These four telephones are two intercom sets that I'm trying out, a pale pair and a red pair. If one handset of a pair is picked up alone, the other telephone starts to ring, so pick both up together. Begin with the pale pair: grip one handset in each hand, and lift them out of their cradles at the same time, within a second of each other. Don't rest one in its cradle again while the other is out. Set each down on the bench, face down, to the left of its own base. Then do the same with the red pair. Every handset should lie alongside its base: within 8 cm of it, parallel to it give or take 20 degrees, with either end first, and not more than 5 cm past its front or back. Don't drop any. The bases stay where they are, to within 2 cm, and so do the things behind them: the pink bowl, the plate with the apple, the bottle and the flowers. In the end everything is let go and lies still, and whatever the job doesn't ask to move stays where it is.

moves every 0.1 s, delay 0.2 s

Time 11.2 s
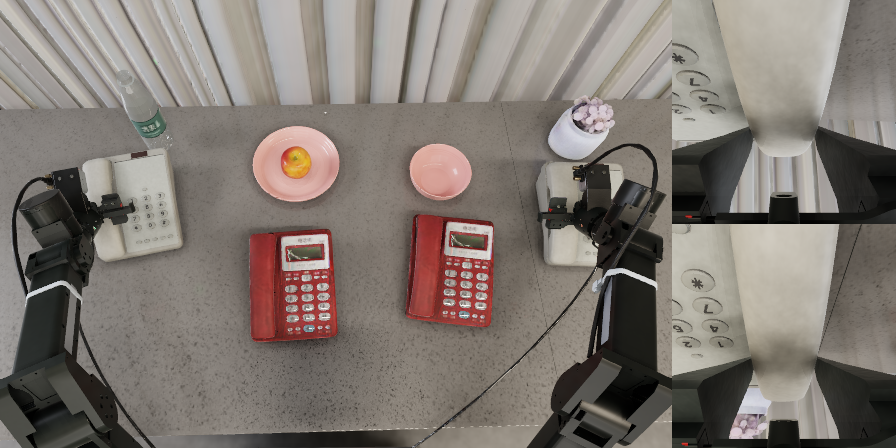C567 R614706349502575566400499504051 L381706353483563576402500479052

R500502500 L500502500
hold
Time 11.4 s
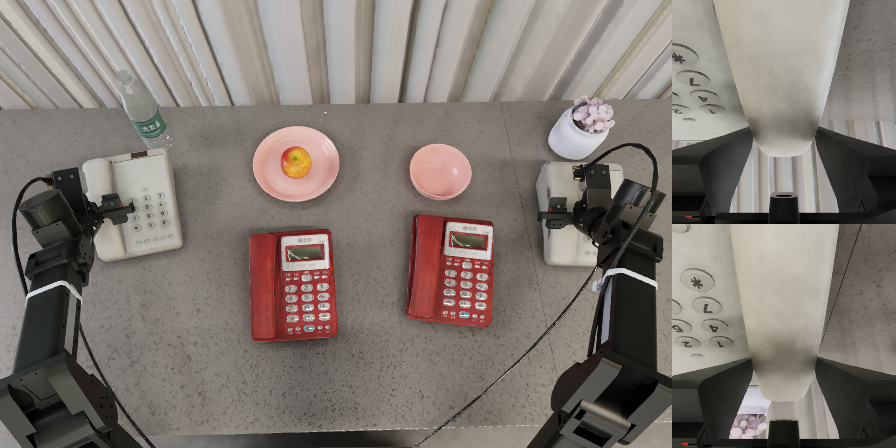C567 R614706349502575566400499504051 L381706353483563576402500479052

hold
hold
hold
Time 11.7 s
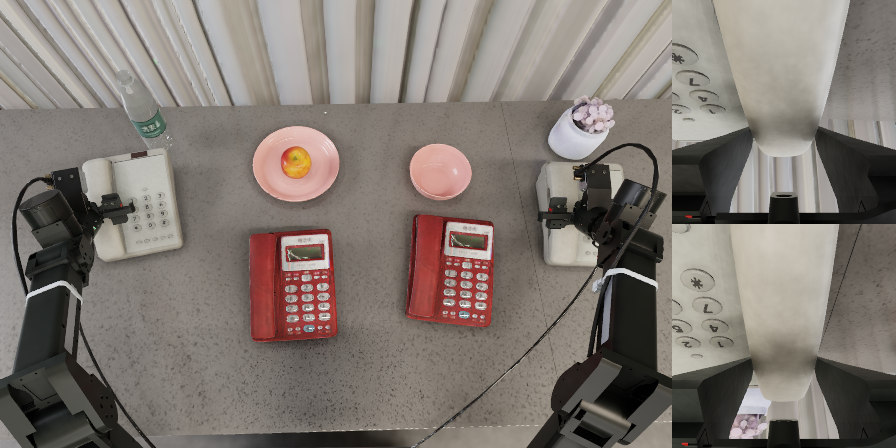C567 R614706349502575566400499504051 L381706353483563576402500479052

R500487500 L500487499
R500473500 L500473499
R490470500498500499490 L491471498497500500490
R481473501496500498490 L482470498497500500490
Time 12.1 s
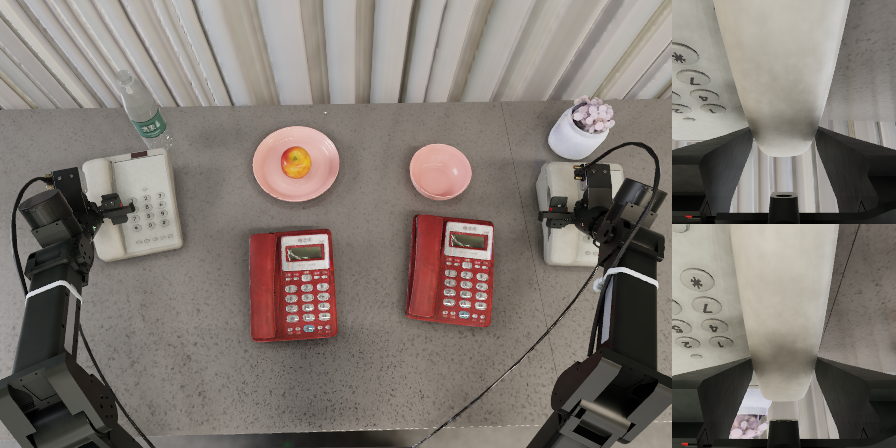C567 R614704348501576565400498504051 L381705353484565575402500479052

R468487500492500499490 L470484494494500499490
R462495501490500499490 L465500490490501498490
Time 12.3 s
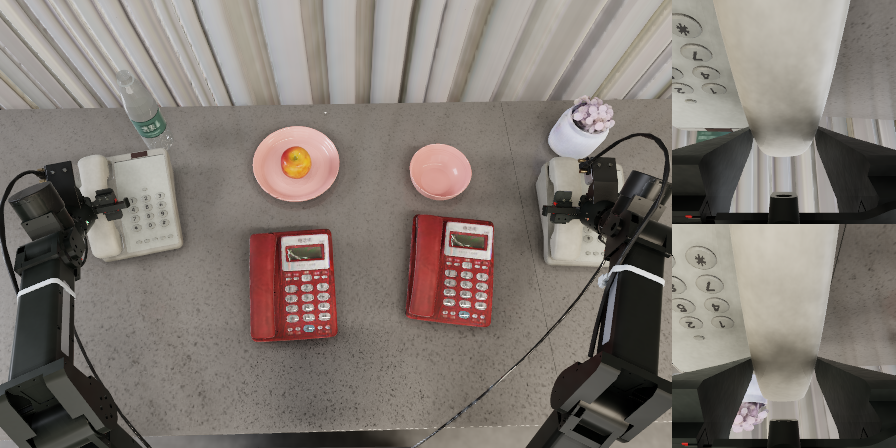C567 R612700349501578563400498504051 L378698353483565574402500478052

R473500500492501499490 L475504491491502498490
R478510499491501499490 L481511493490502498490
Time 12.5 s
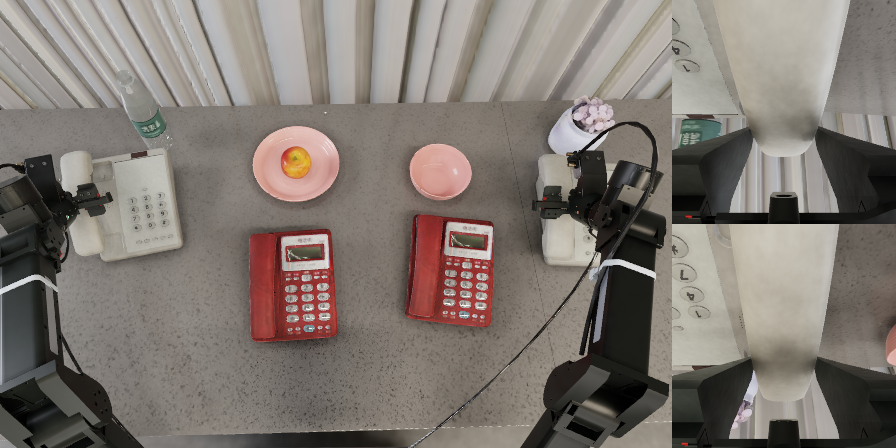C567 R604699349500581559400498503051 L370698352483570570403500477052

R482516499489502499490 L483515496490503498490
R486513499491501498490 L488513497492502498490
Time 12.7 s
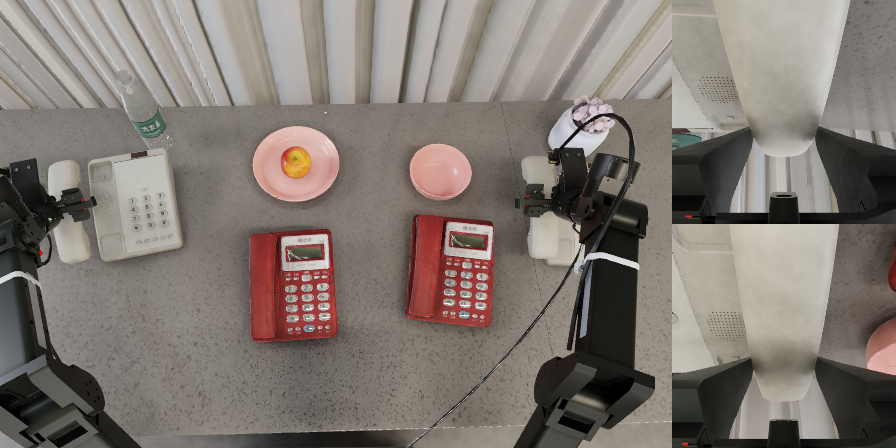C567 R599701349500584554400498503051 L366700350484574565403500477052

R489515498493500499490 L492516495493502498490
R496513499495501498490 L494514498495501499490
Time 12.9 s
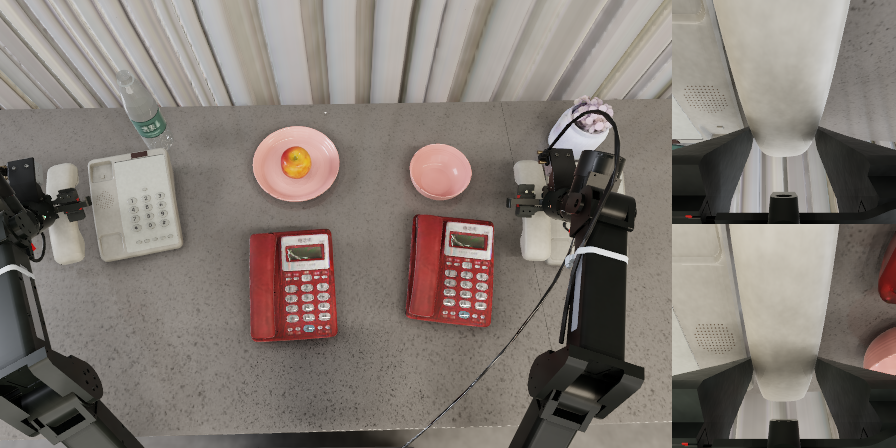C567 R595705349500588547400498503051 L363705349486579560403500477052

R498513500496501498490 L495513500496502500490
R496511500496500498490 L495511499496501500490
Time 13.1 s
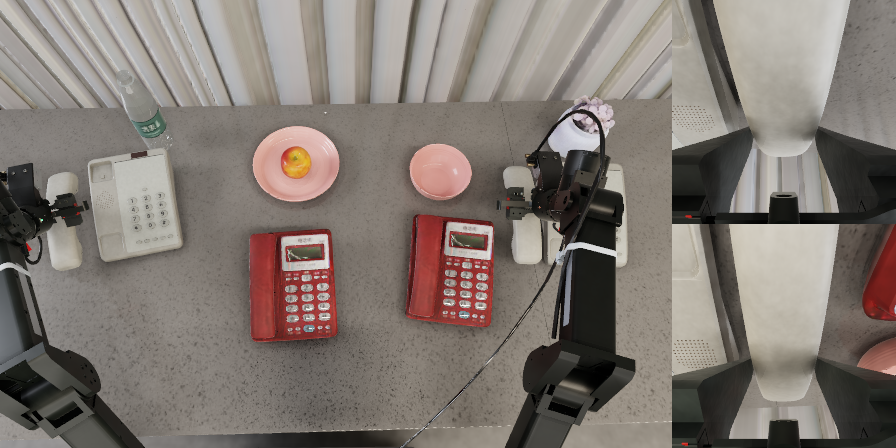C567 R594708349500590544400498504051 L361708349487581557402500478052

R497507500 L497507499
R500505500 L498504500
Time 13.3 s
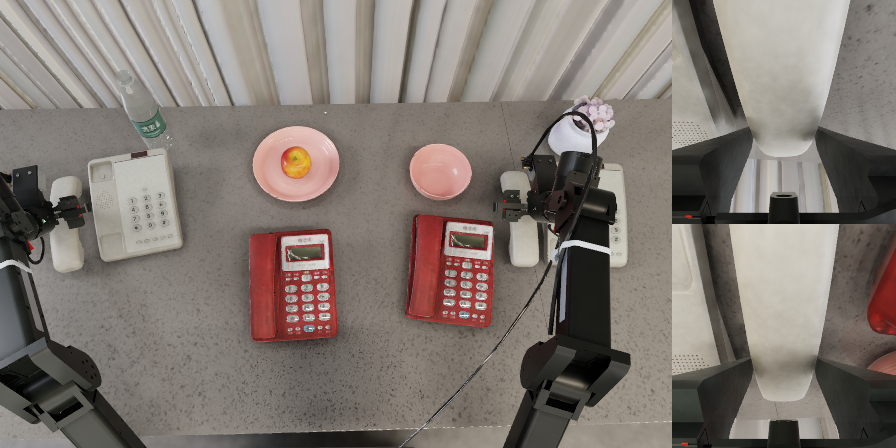C567 R593712349499591541400498504051 L361712348488583555402501478052

R502503501 L499504501
R503499503502501498490 L498502502
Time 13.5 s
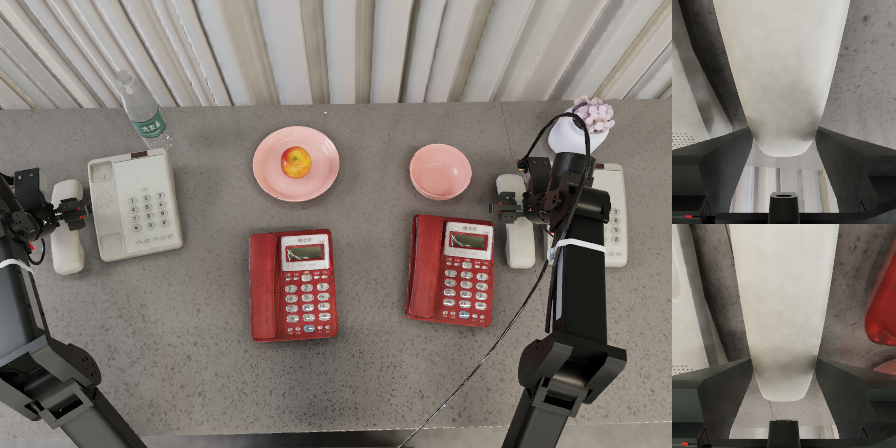C567 R593715348499592539400498504051 L361714348489584553402501478052

R502500502 L498501503
R501502500 L500502501
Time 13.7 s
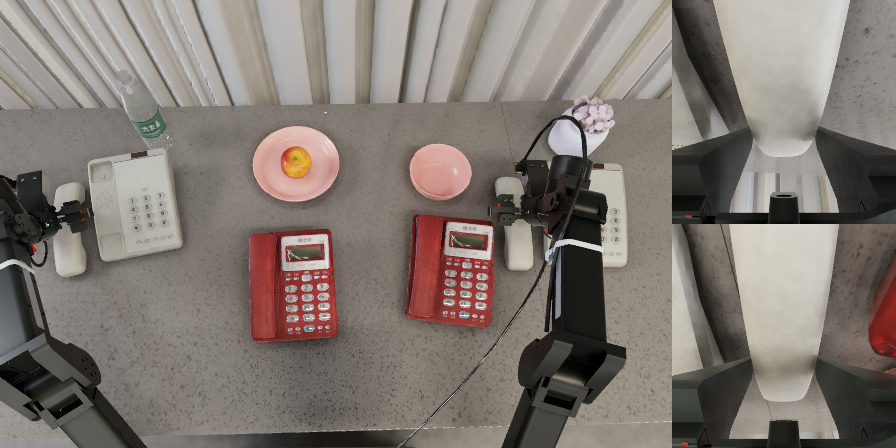C567 R593716348500592540400498504051 L360715348488583554402500478052

R501502499 L500503500
R501502499 L500502500
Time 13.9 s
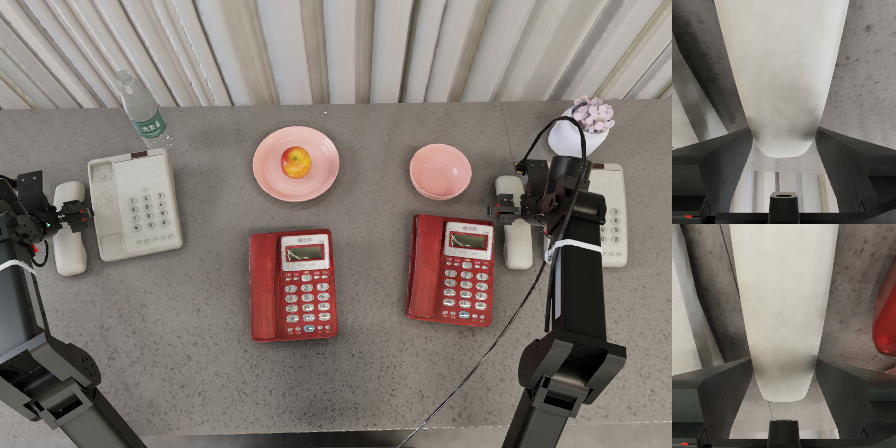C567 R593716349500591541400498504051 L360715348488583555402500478052

hold
hold
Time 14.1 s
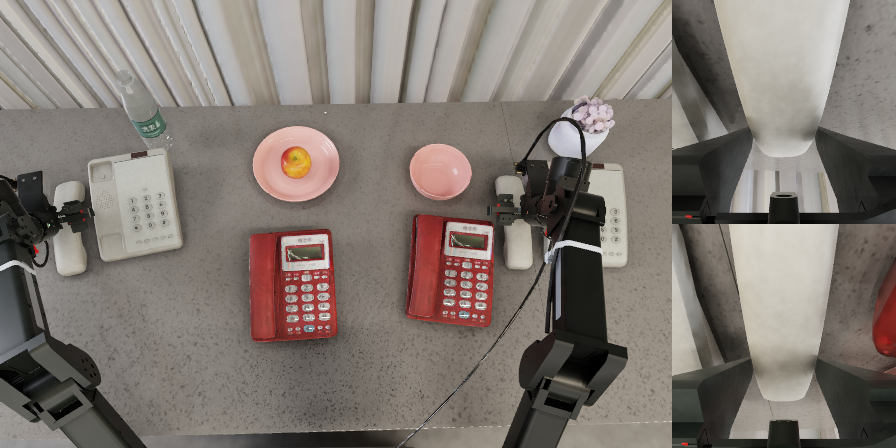C567 R593716349500591542400498504051 L360715348488583555402500478052

hold
hold
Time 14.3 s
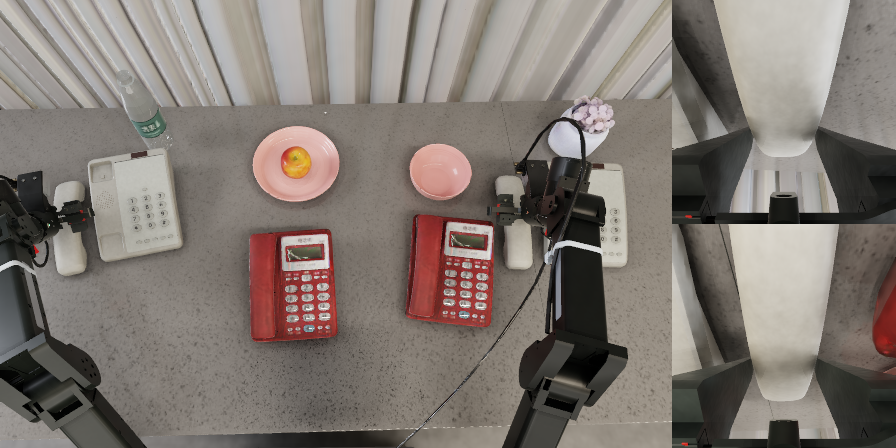C567 R593716349500591542400498504051 L360715348488583555402500478052

hold
hold
hold
